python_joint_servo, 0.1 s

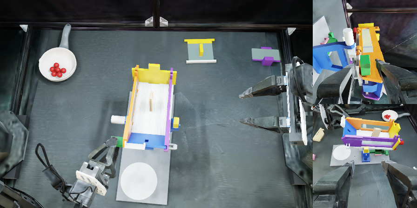R joints -10 -55 49 8 34 -8, 28 -191 305, 7 88 -48, 100 -8 0, 45. L joints -37 22 22 71 96 132, -24 87 178, 94 -31 -15, 16 -2 99, 33. Camera -173 -23 868, 35 2 -94, 2 -100 -1
right.servo_j([-0.181, -0.964, 0.856, 0.136, 0.590, -0.143])
right.gripper.move(0.045)
left.servo_j([-0.640, 0.383, 0.381, 1.231, 1.683, 2.306])
left.gripper.move(0.033)

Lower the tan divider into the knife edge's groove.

left.servo_j([-0.698, 0.372, 0.359, 1.197, 1.712, 2.320])
